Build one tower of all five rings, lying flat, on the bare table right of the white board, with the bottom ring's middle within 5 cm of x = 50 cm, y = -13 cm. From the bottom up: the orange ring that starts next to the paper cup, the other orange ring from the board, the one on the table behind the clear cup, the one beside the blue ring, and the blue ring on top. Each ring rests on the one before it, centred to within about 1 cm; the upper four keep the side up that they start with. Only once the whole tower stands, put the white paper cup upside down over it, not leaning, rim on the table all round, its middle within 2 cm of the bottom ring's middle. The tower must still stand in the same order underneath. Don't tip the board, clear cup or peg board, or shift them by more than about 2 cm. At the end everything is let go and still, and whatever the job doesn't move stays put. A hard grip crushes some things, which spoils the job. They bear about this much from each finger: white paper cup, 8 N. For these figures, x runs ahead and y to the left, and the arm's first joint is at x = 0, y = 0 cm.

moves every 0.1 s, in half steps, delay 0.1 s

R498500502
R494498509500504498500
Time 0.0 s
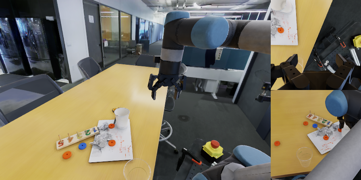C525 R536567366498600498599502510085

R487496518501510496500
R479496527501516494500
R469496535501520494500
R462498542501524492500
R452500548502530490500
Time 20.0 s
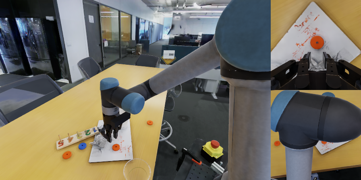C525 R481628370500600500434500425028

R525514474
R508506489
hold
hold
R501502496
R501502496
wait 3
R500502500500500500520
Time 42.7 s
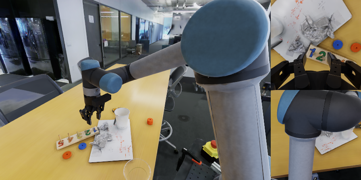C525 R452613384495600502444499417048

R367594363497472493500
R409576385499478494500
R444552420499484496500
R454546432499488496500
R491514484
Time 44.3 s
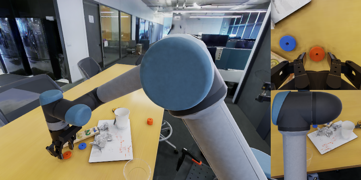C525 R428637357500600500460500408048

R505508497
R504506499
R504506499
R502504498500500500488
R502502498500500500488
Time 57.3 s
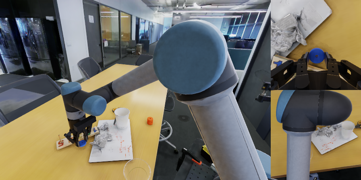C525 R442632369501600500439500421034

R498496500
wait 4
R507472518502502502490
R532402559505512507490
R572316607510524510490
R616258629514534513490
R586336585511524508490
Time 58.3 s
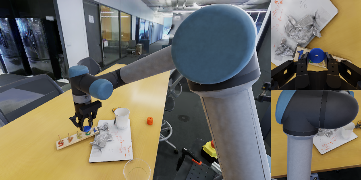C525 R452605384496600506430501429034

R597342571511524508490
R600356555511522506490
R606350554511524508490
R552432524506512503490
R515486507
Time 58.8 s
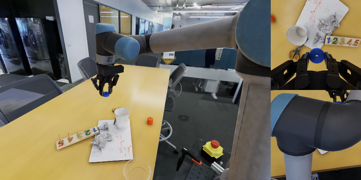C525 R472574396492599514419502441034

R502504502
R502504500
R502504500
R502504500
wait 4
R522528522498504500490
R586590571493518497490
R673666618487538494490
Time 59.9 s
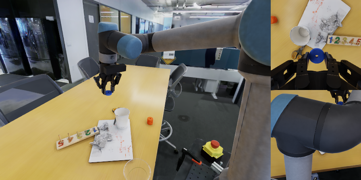C525 R477580401493599513417502444034

R640628589489530494490
R675646575487536495490
R704660554484540497490
R681640542488536498490
R642604512490528498490
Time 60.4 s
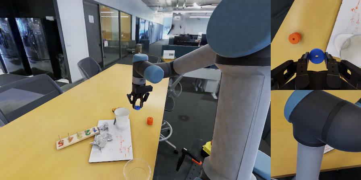C525 R521616418500600503404501472034

R596568500494518499490
R580558499494516499490
R518512499
hold
hold
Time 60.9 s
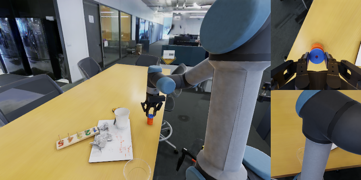C525 R533625418501600500402501480034

hold
R498506500
R498512500
R498516498
R500512498
R500510498
R498508498500498500540
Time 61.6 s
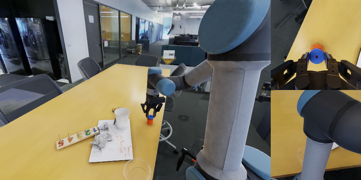C525 R533627418501600500402501480034

R498506498500498500540
R498502500500500500540
R500502500500500500540
R500490500500500500527
R500478500500500500514
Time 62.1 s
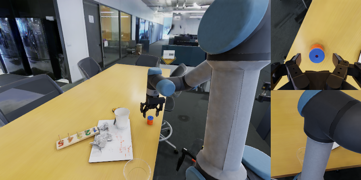C525 R533627418501600500402501480083

R500468500
R500464502
R498474502
R497484504
R499494504
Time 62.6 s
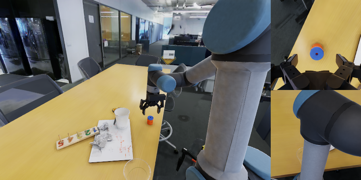C525 R533622418501600500402501480085

R499494504
R499496504
R500496502
hold
hold
hold
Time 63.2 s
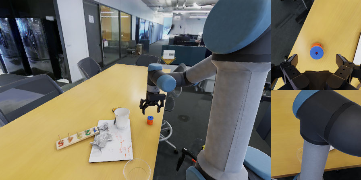C525 R533622418500600500402500480085

hold
R498500502498500502500
R493502503491502502500
R489506504481504505500
R485510505473506505500
R480508507464510506500
R476506508460512507500
R474500507456516508500
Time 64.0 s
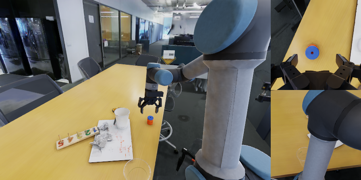C525 R529622419496598479401493486085

R474496507454518508500
R474490507452520507500
R476486508452518505500
R478484508456518506500
R480482508460518505500
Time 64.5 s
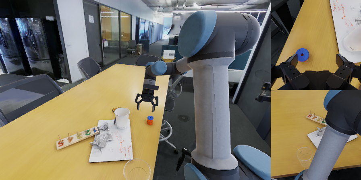C525 R523619421486583446401486504085

R482484509467516504500
R486486508473512501500
R493494505484508501500
R497500504492504501500
R500504500
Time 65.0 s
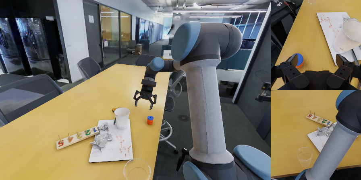C525 R520616422479572434402485516085

hold
R502504498
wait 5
R493504497494502501500
R476514487479508506500
R451524479459514511500
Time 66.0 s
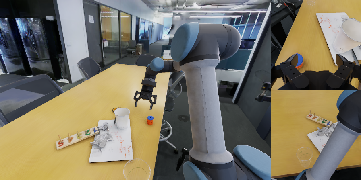C525 R519617421477569431403485518085

R429532475443522514500
R416534480432528514500
R414536490429534511500
R420534501436532506500
R433532510447528502500
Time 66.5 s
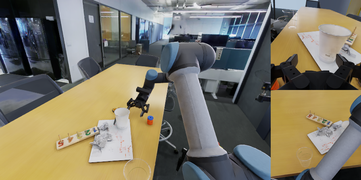C525 R502625418454525415411493545085

R455522510465518500500
R479510506486508499500
R492500501
R496498499
R496498499
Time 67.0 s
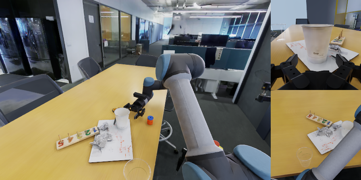C525 R497628419448512416415500553085

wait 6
R475500469
R435506402
R420506373
R449504413
R486500475
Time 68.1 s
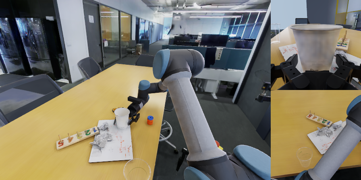C525 R485628402448513416415500553085

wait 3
R504502499
R505502497
R505500497498500500493
R502500498500500500493
R502500500500500500493
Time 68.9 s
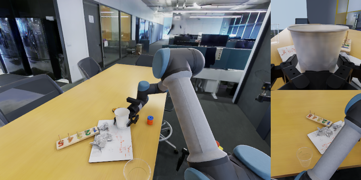C525 R486628402448512415415500552078

hold
R502500500500500500492
R500500500500500500492
R500500500500500500493
hold
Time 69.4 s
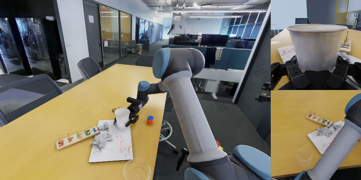C525 R486628402448512416415500552070

R500494500
R500488500
R500478500
R500472500
R500466502
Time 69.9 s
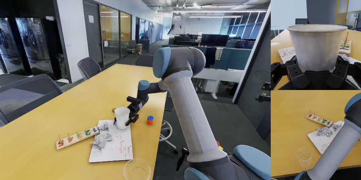C525 R486626401448512415415500552070

R500466502
R500466502
R500466502
R500476502
R500488502
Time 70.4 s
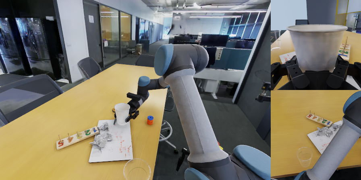C525 R486619401448512415415501552070

hold
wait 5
R500488500490502486500
R500476500483504472500
R500468500476506463500
R500468500476506463500
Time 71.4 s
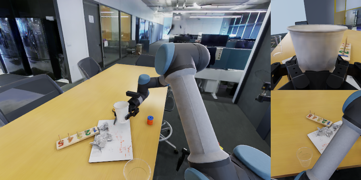C525 R486615402448512415417516553070

R500470500475506461500
R500468502477506461500
R500468502477506461500
R500468502476506463500
R498480500461510438500
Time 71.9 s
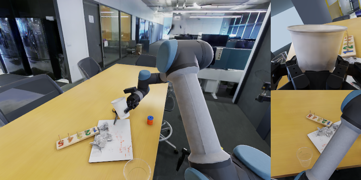C525 R486608402448512416430550551070

R498492500445514412500
R498500500434516394500
R500502500434516394500
R500502498434514394500
R500502498432516394500
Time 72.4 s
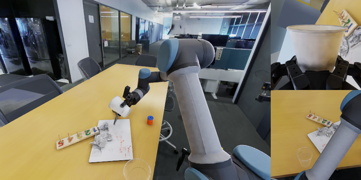C525 R486607402448512416495598518070

R498502498432516394500
R498502498432516394500
R498502498458508433500
R498502498483504472500
R498504498
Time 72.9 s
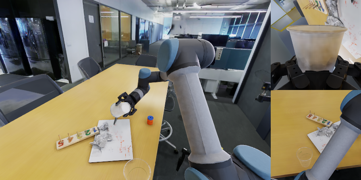C525 R486606402448512416554581478070

R498504498
R498504498
R498504498
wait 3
R517496507491510494500
R562484530469536482500
R614468552443566467500
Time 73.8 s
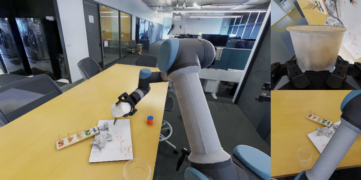C525 R489606403442509419555577469070

R645460562424584461500
R639462552423580467500
R600474533442556481500
R548486515473526493500
R513494505494506499500
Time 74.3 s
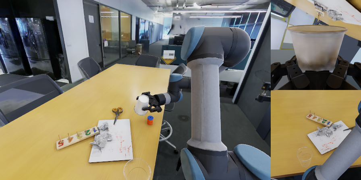C525 R515600413410494457538537415070

hold
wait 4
R515506507486514497500
R545522523456542496500
R573540532430568495500
R570540529434562496500
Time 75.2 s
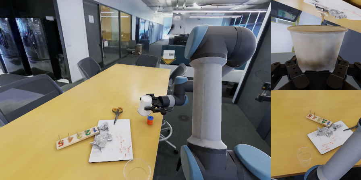C525 R521603416403489480518516403070

R540524514464534497500
R511506504490510500500
hold
hold
hold
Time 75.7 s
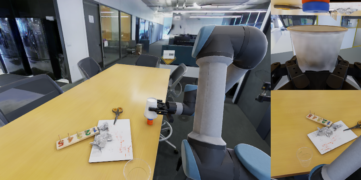C525 R526606418401487497503500400070

hold
R498514500
R498526500
R498534500
R498534500
R498534500
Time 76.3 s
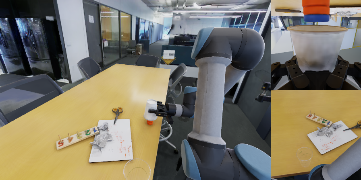C525 R526611418401488497503500400070

R498534498
R498522498
R498520498
R498522498
R498524498
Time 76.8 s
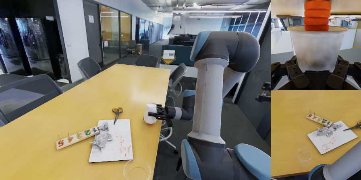C525 R526616418401488497503500400070

R498520498
R498520498
R498518498
R498516498
R498514498
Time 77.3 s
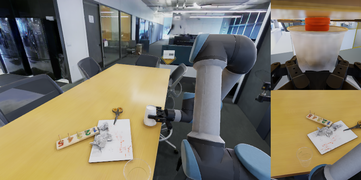C525 R526620418401488497503500400070

R498514498
R498510500
R498506500500498500515
R498504500500498500515
R498502498500500500514
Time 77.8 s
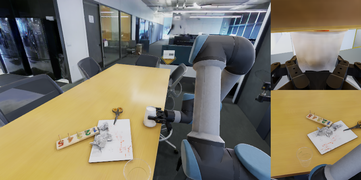C525 R526621418401488496504500400082

hold
hold
hold
R502490498
R506480499
R506470499
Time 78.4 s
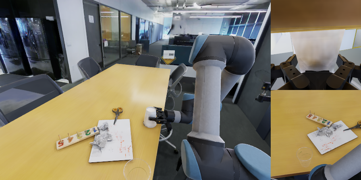C525 R527620418401488497503500400085

R504468501
R502478500
R502488500
hold
hold
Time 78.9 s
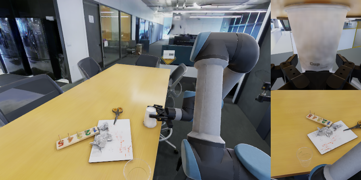C525 R527616418401488497503500400085

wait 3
R520468504
R561398509
R599338506
R590348498
R548420495
R513480498
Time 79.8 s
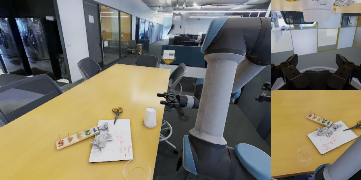C525 R542591418401487497503500400085

hold
hold
hold
hold
hold
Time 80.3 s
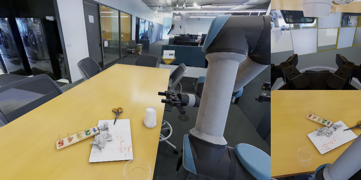C525 R542591418401488497503500400085

hold
hold
hold
hold
hold
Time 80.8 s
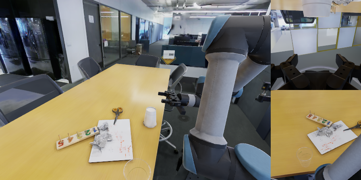C525 R542591418401488497503500400085

hold
hold
hold
hold
hold
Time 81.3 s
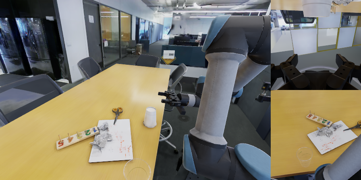C525 R542591418401488497503500400085

done
